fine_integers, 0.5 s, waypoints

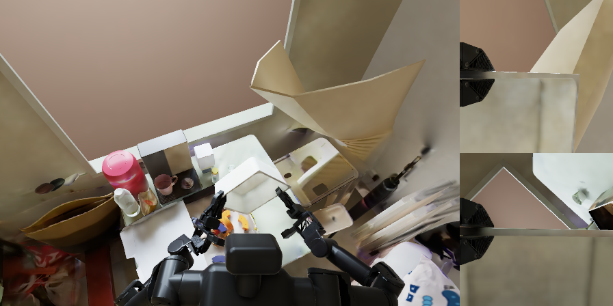R 505 -164 308, 84 53 -12, -29 62 73, 10. L 426 112 392, 85 -35 40, 6 -68 -73, 10. Camera -106 42 1516, 56 4 -83, 7 -100 0
50454,-16439,30776,2357,17866,10261,1006,42606,11170,39214,-12038,9291,-22395,979

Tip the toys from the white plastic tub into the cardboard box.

49763,-18769,31001,2987,19216,9727,0,43978,8877,38814,-13914,9632,-22315,0
